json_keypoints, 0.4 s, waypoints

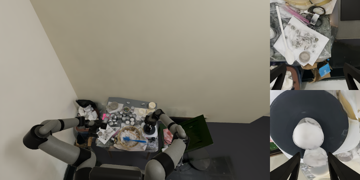R 484 -187 81, 8 -2 -100, 28 96 0, 43. L 350 232 155, -1 -30 -95, -100 5 -1, 89. Camera -68 -53 1177, 65 2 -76, 6 -100 3
{"right": {"points": [474.0, -184.3, 200.5, 475.3, -217.1, 80.9, 492.8, -156.6, 81.1]}, "left": {"points": [351.2, 267.9, 269.6, 295.8, 234.5, 154.8, 404.5, 228.9, 155.6]}}

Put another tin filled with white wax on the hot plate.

{"right": {"points": [478.0, -174.7, 226.4, 477.7, -207.1, 106.6, 496.2, -147.2, 106.8]}, "left": {"points": [351.2, 267.9, 269.7, 295.4, 234.6, 154.9, 405.1, 229.0, 155.7]}}
